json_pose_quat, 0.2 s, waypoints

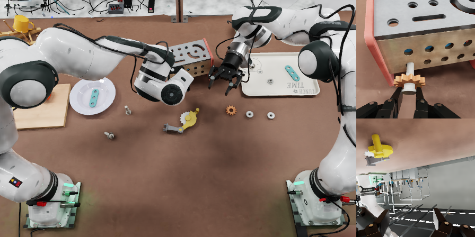R 376 -154 163, -87 46 -16, -48 -87 9, 72. L 441 27 93, 60 -2 -80, 4 -100 5, 24. Camera -188 -2 1049, 44 2 -90, -1 -100 -2
{"right": {"position": [0.376, -0.154, 0.163], "rotation": [0.128, -0.732, 0.216, 0.633], "gripper": 0.072}, "left": {"position": [0.441, 0.027, 0.093], "rotation": [0.016, 0.947, 0.025, 0.319], "gripper": 0.024}}

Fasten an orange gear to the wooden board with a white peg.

{"right": {"position": [0.376, -0.155, 0.164], "rotation": [0.130, -0.730, 0.217, 0.635]}, "left": {"position": [0.440, 0.023, 0.090], "rotation": [0.018, 0.949, 0.023, 0.315], "gripper": 0.000}}
